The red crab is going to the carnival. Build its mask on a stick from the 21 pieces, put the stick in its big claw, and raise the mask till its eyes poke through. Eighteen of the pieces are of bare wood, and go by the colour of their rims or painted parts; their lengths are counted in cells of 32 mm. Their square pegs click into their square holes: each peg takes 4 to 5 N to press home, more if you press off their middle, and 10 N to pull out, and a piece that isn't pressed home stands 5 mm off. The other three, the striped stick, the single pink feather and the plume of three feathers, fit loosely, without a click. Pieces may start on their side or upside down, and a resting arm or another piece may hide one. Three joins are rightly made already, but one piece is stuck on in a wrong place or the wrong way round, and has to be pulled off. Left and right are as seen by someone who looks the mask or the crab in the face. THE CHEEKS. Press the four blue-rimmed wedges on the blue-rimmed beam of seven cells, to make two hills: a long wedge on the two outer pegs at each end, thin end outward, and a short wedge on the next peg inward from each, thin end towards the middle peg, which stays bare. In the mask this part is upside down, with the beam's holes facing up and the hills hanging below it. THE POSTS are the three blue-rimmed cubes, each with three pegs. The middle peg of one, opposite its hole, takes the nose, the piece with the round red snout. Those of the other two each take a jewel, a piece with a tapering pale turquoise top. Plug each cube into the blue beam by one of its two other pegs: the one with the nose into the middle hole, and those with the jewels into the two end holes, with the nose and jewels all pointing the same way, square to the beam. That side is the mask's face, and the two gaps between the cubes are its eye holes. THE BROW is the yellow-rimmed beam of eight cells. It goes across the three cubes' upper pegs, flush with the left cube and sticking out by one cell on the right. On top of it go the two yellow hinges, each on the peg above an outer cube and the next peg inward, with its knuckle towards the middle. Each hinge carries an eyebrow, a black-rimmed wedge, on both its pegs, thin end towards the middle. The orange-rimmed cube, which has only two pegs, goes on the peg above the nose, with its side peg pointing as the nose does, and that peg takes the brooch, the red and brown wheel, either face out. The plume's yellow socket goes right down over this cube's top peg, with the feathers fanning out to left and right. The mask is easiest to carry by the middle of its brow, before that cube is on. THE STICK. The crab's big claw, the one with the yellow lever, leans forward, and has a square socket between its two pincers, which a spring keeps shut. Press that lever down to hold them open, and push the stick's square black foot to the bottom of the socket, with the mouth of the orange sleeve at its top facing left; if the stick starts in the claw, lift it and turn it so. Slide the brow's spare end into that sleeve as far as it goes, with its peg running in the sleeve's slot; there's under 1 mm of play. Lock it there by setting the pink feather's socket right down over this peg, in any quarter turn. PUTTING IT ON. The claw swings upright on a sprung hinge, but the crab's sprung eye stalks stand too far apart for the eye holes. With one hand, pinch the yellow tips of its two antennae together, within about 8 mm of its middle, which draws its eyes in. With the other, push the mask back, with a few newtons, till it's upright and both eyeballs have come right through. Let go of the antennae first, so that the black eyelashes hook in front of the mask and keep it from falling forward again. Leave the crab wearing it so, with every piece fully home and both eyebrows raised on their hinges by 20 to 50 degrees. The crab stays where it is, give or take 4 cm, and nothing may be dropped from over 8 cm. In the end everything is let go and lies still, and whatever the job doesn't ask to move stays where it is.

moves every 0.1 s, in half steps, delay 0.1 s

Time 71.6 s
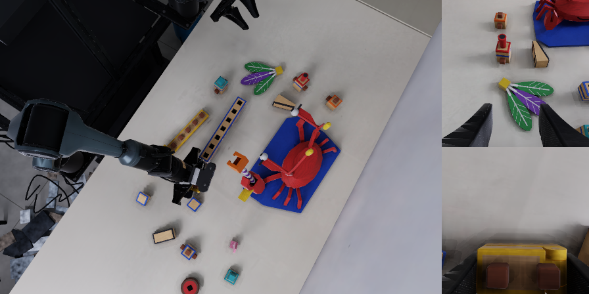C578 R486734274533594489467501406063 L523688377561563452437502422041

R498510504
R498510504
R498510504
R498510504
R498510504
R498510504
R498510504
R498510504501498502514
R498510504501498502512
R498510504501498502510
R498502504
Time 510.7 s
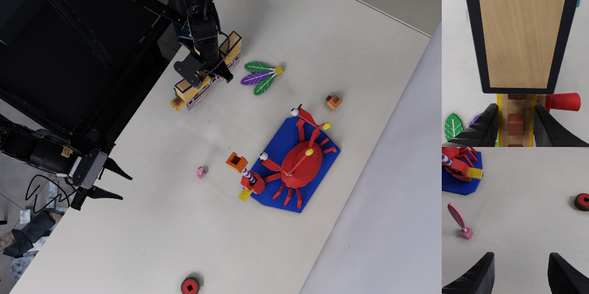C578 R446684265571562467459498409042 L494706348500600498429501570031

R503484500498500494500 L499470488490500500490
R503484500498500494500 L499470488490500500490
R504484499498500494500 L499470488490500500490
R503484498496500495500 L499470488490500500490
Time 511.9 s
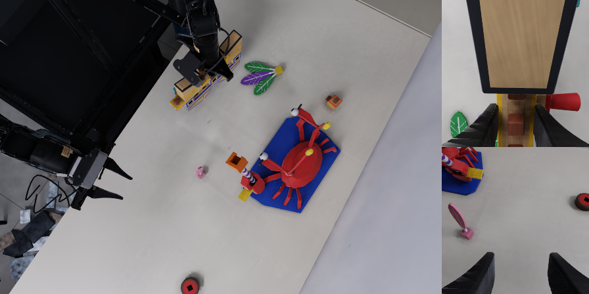C578 R446684265571562467459498409042 L494704347501600496429504570031

R503484498498500494500 L499490496
R503484500498500494500 L498490494
R503484500498500494500 L499490496
R503484500498500494500 L499490496
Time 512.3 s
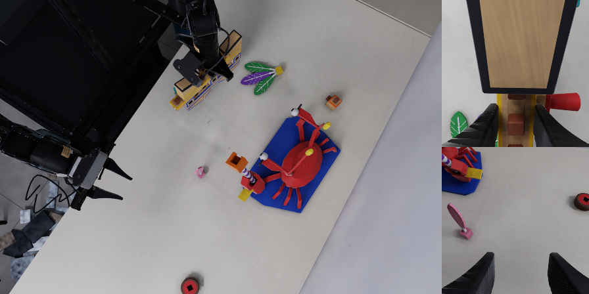C578 R446684265571562467458498409042 L494704347501600496429504570031

R504484499498500494500 L499490496
R504484499498500494500 L499490496
R503484500498498494500 L499490496
R503484500496498495500 L498492497
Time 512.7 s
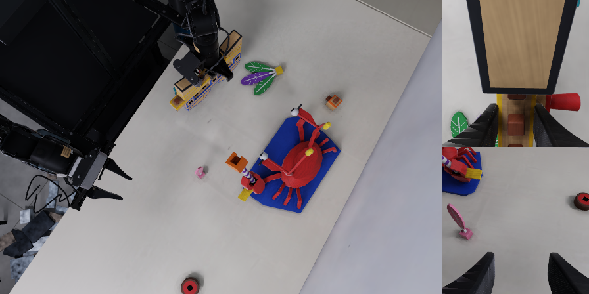C578 R446684265571562466458498409042 L494703347501600495429504570031

R503484500496498495500 L498494497
R503484500498500494500
R503484498498500494500
R503484498498500494500
R503484500498500494500
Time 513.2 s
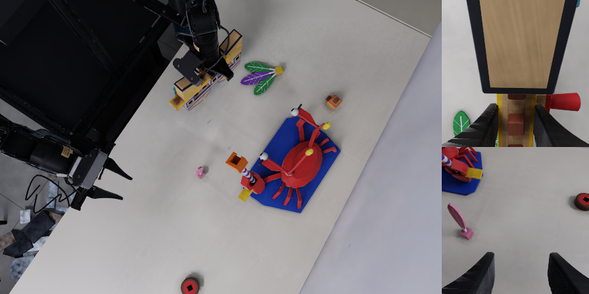C578 R446684265571562467459498409042 L494702346501600495429505570031

R503484500498500494500
R503484500498500494500
R503484500498500494500
R503484500498500494500
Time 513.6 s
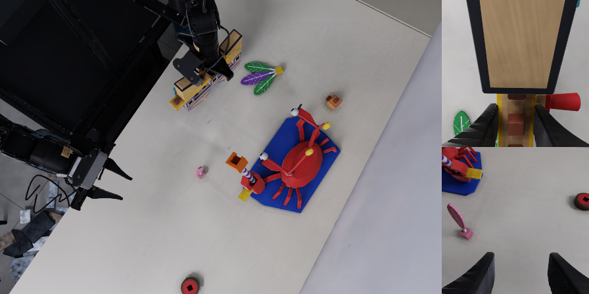C578 R446684265571562467459498409042 L494702346501600494429505570031

R503484500498500494500 L515498489496498498490
R504484499496500495500 L529496479493496493490
R503484498496500495500 L553494464486492488490
R502484499498500494500 L573494455484490482490
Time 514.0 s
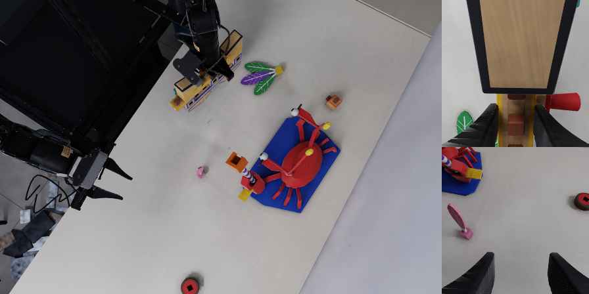C578 R446684265571562466458498409042 L495701345502600492429507570031

R503484500498498494500 L576496455484492482490
R503484500498498494500 L582496456486492481490
R503484500498500494500 L585492457485490479490
R503484498498500494500 L578492461486492481490
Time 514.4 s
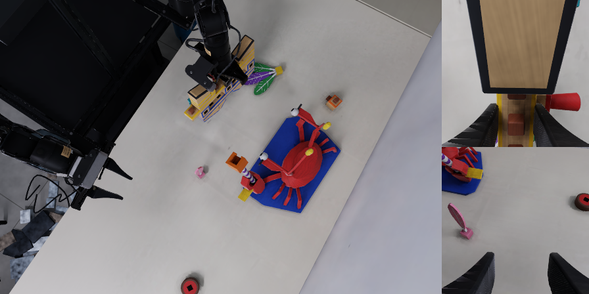C578 R446684265571562467459498409042 L505700338511598485427518565031

R503484498498500494500 L572492466487492482490
R503484500498498494500 L565492468488494484490
R503484500498500494500 L548496478491494487490
R503484500498500494500 L533500484493496490490
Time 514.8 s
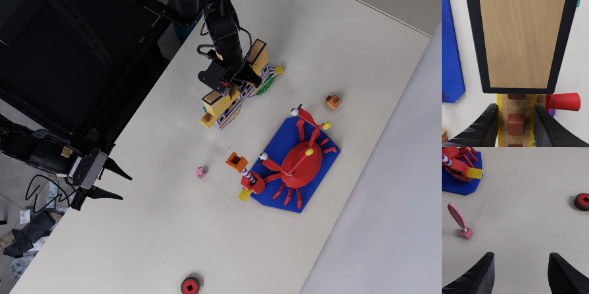C578 R446684265571562467459498409042 L515698333519596479426528562031

R503484500498500494500 L520502490495498494490
R504484499498500494500 L517502493
R504484499498500494500 L515504494
R503484500498500494500 L515504494
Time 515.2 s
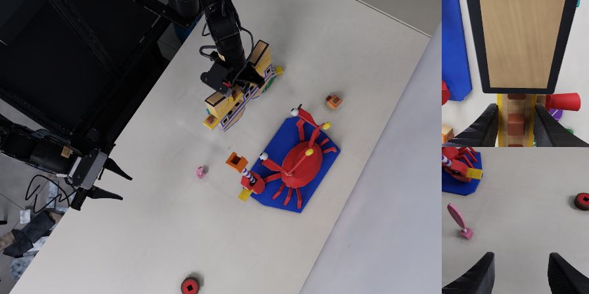C578 R446684265571562467458498409042 L516698333520595478426530561031

R503484500496500495500 L515504494
R504484499496500495500 L515504494
R503484498496500495500 L527500490495498494490
R502484499498500494500 L537496486494496492490
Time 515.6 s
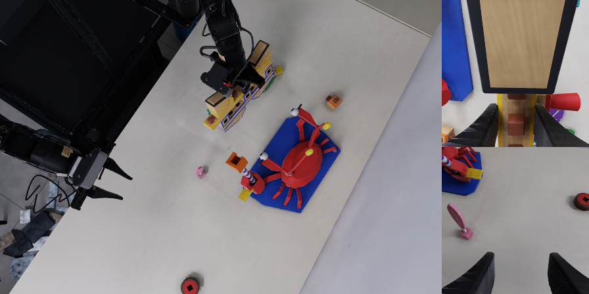C578 R446684265571562466458498409042 L516698332521595478427530561031

R502484499498498494500 L558488478491494487490
R503484500498498494500 L575480471484494482490
R503484500498498494500 L571478471484494482490
R503484500498500494500 L568476471487496482490
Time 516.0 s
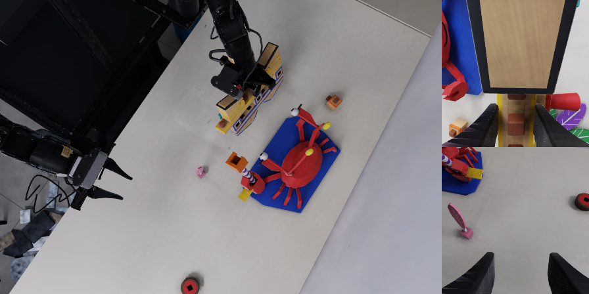C578 R446684265571562467459498409042 L526697329529592473427539556031

R504484499498500494500 L560478474488496484490
R503484500498500494500 L555478478489496485490
R503484500498500494500 L548480481488496487490
R504484499498500494500 L534484485491498491490
